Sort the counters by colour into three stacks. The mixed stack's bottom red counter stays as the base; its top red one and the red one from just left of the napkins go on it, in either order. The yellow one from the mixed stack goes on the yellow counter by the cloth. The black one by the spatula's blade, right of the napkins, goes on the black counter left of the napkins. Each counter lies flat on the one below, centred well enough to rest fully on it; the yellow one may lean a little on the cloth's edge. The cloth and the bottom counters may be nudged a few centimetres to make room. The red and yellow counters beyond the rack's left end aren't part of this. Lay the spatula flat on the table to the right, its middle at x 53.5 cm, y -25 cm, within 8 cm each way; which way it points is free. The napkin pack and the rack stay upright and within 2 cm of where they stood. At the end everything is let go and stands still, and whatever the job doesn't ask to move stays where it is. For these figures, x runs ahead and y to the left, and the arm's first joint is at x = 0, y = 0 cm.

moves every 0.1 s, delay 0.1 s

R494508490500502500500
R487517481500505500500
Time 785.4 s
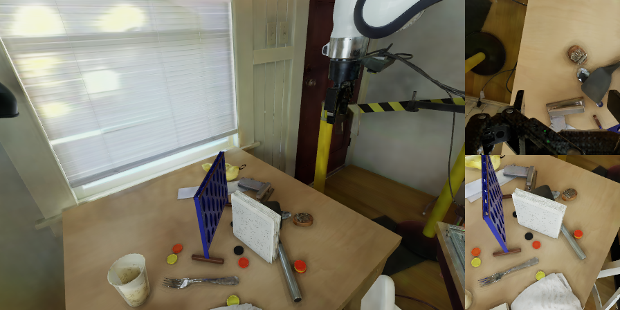C528 R572564414502600504433504426088e654476328

R481525471500507500493
R476529467500509501493
R475531465500509501495
R482523474500508502500
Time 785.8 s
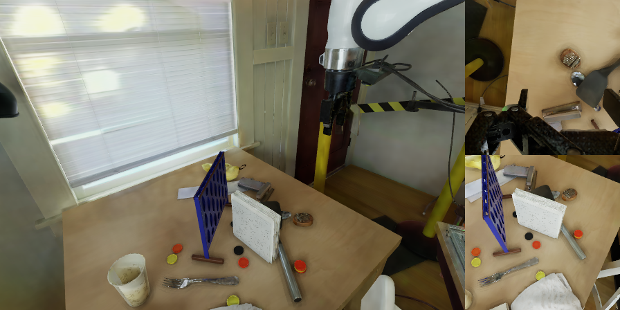C528 R567571406503600503429505430081e653476327

R483523475500508502495
R482523474500509502495
R479526469500510502495
R482522474500508502500
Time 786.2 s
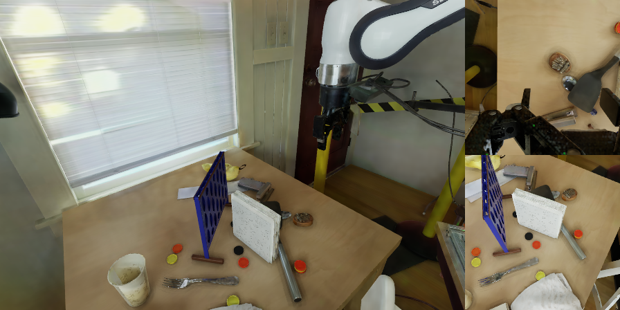C528 R562578398503600503424504435076e652476327

R481523473500508502496
R481524473499508502500
R479527470499509502495
R482522475499508502500
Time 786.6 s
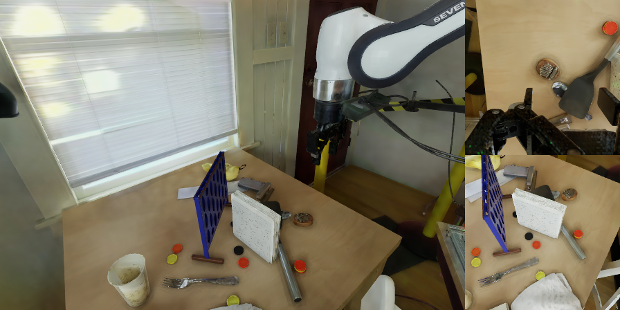C528 R557585390503600502419504441072e649476327

R482524474500508501495
R481525473500509501495
R478528469500509502500
R482523474499508502500
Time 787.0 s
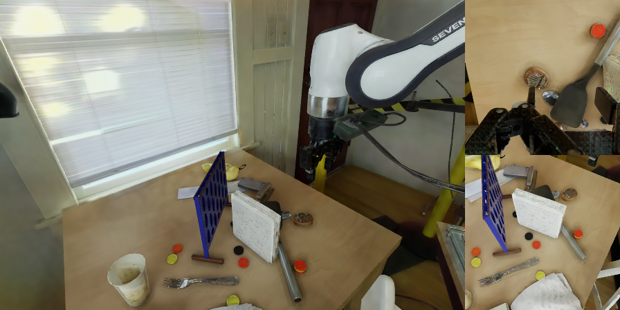C528 R551592382503600502415504447066e646477328

R482524474499508502500
R481525473499509501500
R479528470500510501500
R482523475500508501500
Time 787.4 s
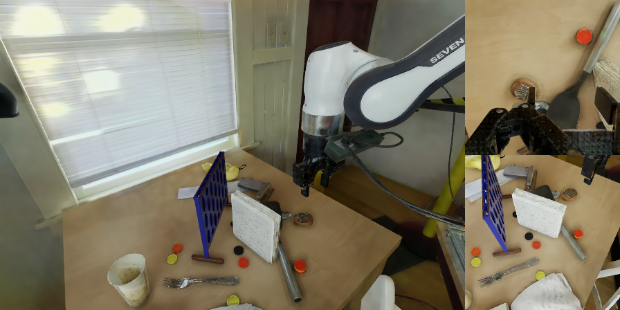C528 R546599374503600502412503453066e641477329

R482525474499508501491
R481527475499509502491
R479530472500510502493
R483525476500508501500
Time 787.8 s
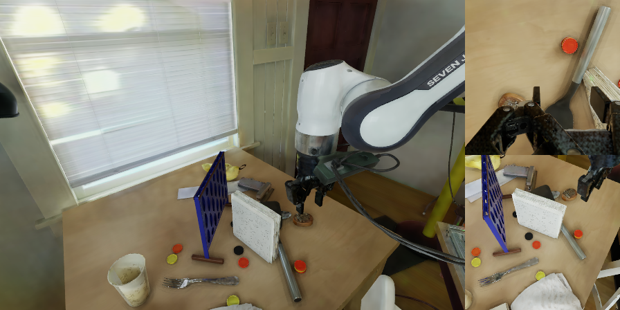C528 R541606366502600501408502460057e636478331

R484527475499508501495
R483529476500509501495
R480532475500510501495
R484527480500508501500
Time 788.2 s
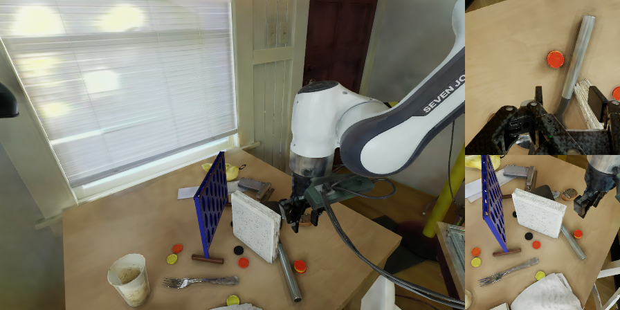C528 R537614358502600500405502468052e629480332

R484530482500508501494
R483533484501509501494
R482536484501510501495
R483531486501508501500
